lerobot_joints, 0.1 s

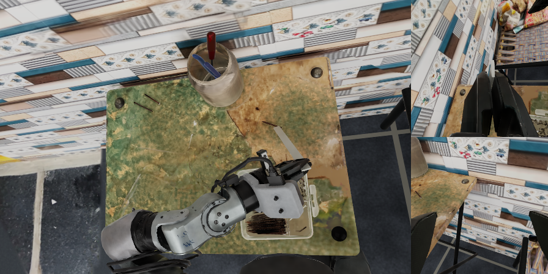R joints -8 -21 -58 -34 7 53 79, 243 -274 192, 87 40 -28, 40 -92 -6, 82. L joints -88 70 -35 -46 -83 52 0, 242 -23 291, 44 -81 -39, -84 -21 -51, 2. Camera 147 -5 870, 25 24 -94, -2 -97 -25
{"right_j1.pos": -8.5, "right_j2.pos": -21.3, "right_j3.pos": -57.5, "right_j4.pos": -33.8, "right_j5.pos": 6.7, "right_j6.pos": 52.9, "right_j7.pos": 78.8, "right_grip.pos": 100, "left_j1.pos": -87.6, "left_j2.pos": 69.7, "left_j3.pos": -35.1, "left_j4.pos": -45.9, "left_j5.pos": -82.7, "left_j6.pos": 51.5, "left_j7.pos": 0.2, "left_grip.pos": 3}

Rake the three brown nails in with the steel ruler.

{"right_j1.pos": -8.5, "right_j2.pos": -21.3, "right_j3.pos": -57.5, "right_j4.pos": -33.8, "right_j5.pos": 6.7, "right_j6.pos": 52.9, "right_j7.pos": 78.8, "right_grip.pos": 100, "left_j1.pos": -87.4, "left_j2.pos": 69.8, "left_j3.pos": -34.8, "left_j4.pos": -44.7, "left_j5.pos": -82.7, "left_j6.pos": 51.5, "left_j7.pos": 0.5, "left_grip.pos": 0}
